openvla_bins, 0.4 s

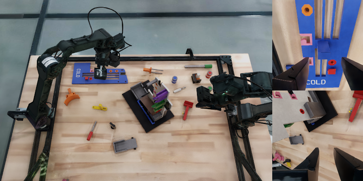R 256 61 877, -57 34 75, 82 27 50, 19. L -187 -107 1135, -25 43 87, 1 90 -44, 41. Camera 1041, -1 -43 -90

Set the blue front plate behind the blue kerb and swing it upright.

128 128 128 128 128 128 62 127 132 136 129 128 129 133
